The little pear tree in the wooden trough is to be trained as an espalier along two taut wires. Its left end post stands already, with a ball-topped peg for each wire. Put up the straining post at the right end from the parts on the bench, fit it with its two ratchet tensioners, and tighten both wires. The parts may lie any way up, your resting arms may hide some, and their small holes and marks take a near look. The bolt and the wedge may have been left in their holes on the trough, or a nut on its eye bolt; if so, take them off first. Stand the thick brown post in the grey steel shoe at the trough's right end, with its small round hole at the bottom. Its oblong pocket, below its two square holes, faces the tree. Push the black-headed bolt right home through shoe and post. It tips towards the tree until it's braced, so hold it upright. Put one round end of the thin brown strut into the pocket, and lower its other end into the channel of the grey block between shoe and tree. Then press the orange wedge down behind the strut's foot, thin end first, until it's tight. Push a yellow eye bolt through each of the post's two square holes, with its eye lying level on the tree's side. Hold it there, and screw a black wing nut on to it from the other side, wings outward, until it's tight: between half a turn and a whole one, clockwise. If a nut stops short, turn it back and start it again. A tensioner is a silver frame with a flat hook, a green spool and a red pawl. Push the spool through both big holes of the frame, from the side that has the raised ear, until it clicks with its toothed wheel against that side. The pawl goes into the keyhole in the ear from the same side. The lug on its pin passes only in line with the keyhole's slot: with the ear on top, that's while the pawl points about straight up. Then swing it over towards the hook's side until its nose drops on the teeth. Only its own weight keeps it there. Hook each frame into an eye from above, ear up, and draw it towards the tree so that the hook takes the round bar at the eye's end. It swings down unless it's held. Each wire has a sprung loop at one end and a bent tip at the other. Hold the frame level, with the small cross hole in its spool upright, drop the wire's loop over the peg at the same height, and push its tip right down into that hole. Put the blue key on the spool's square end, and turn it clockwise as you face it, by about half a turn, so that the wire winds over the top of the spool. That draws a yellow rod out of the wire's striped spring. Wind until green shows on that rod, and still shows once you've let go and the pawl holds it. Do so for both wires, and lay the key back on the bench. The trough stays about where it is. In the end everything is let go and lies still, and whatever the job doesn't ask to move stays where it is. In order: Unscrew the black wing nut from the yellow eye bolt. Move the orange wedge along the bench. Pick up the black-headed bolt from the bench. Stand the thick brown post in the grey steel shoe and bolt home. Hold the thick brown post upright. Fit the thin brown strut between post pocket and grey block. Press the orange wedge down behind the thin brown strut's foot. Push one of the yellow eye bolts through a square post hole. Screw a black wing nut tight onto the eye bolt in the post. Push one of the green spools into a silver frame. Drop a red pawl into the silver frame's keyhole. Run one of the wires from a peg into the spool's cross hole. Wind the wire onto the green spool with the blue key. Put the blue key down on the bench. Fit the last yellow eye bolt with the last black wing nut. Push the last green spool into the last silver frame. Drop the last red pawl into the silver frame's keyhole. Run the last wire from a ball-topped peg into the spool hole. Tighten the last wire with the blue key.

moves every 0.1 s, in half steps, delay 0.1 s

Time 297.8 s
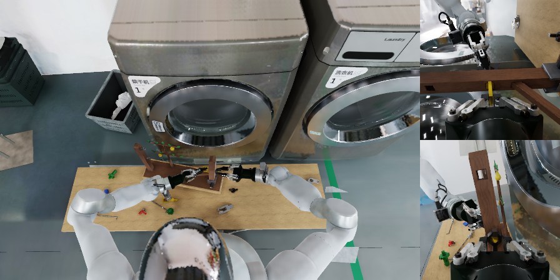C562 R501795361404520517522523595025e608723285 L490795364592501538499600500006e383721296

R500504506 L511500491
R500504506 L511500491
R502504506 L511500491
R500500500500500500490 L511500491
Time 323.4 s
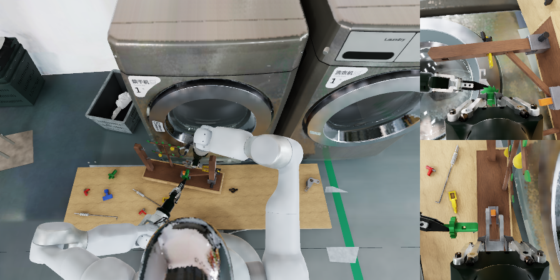C562 R474791367475597503522503597030e547659322 L465788347548514587486599491012e362718268

L497500512
L499500510502496502490
L499500508e503516488
L502502504502498502490e501516484
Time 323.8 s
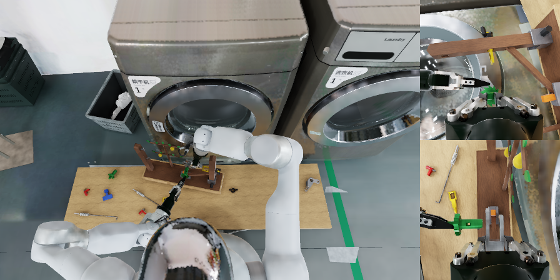C562 R474791367475597503522503597030e547659322 L465787350546513588485599493012e362719268

L496504502
L498504500
hold
hold
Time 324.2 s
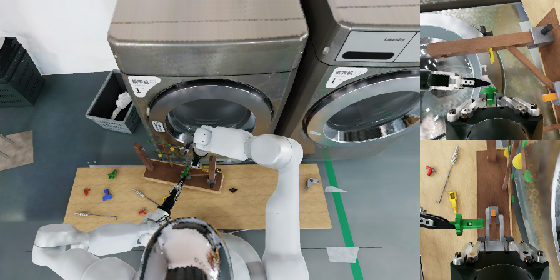C562 R474791367475597503522503597030e547659322 L464788350545513589484599493012e362721267

hold
L500502502
L502502504
L502500506
L501500508
L501500510e499508486
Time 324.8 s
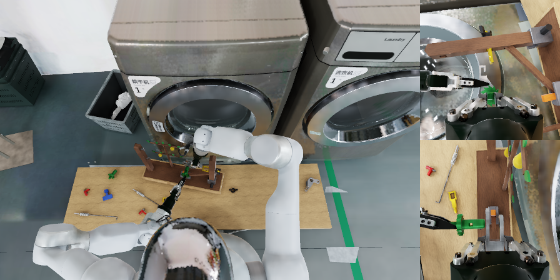C562 R474791367475597503522503597030e547659322 L464788351545513588484599493012e362721267

L501500508e499510484
L500500506
L499500508
L501502508
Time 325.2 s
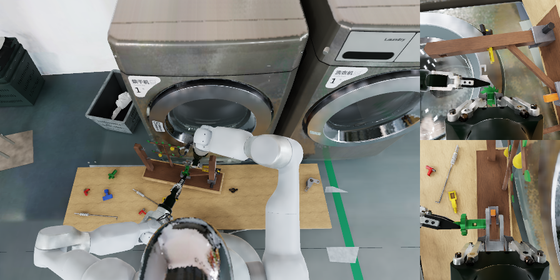C562 R474791367476597503522503597030e547659322 L465788352545513588484599493012e363723265

L501502508
L501502510e499510484
L501502512e499512482
L499500510
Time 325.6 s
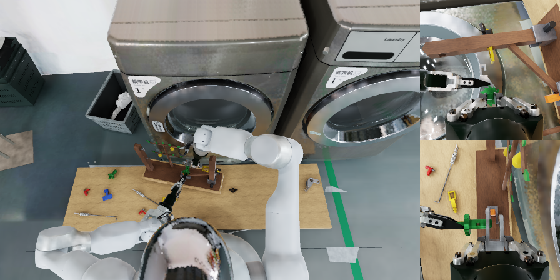C562 R474791367476597503523503597030e547659322 L465788354545513588484599494012e363724265

L501502510
L501502510
L501502510
L501500510e501510488
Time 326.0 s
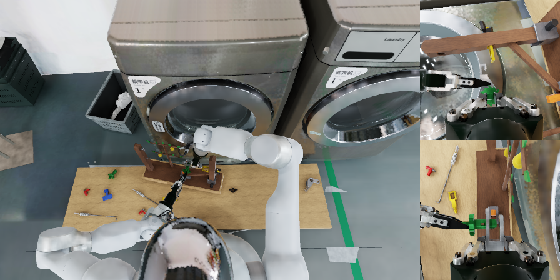C562 R474791367475597503522503597030e547659322 L466788356545513588484599494012e363725264

L501500512e501512484
L501502510
L503502510
L503502510
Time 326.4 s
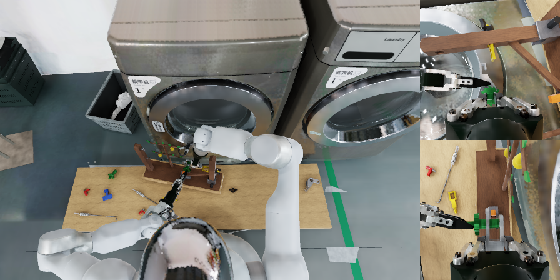C562 R474791367476597503523502597030e547659322 L466788358545513588484599494012e364727262

L501500512
L501500514502502498490e503514486
R496500494 L501500514504502498490e505518484
R495500492 L499500514
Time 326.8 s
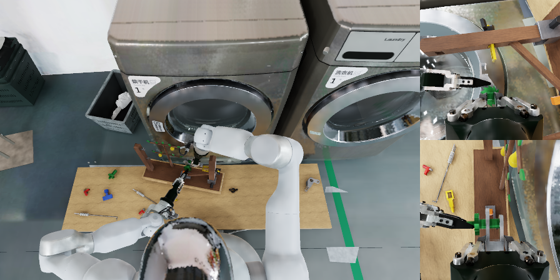C562 R475791368476597504523501597030e547659322 L467788359546512588485599495012e364728262

R493500489 L500500500
R493502487 L500500500
R493502487
R493502487
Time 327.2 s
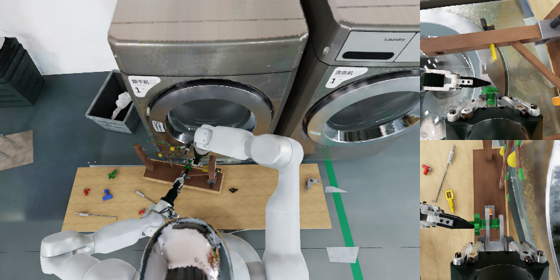C562 R475790369476597504523501597030e547659322 L467788360546511588485599496012e365729261

R493502487
R493502487 L502500504
R493502487 L501500508
R493502487 L501500510
R491500487 L501500512
R491500485 L501500512502502500490e505514488
R489500485 L501500514504502498490e505518484
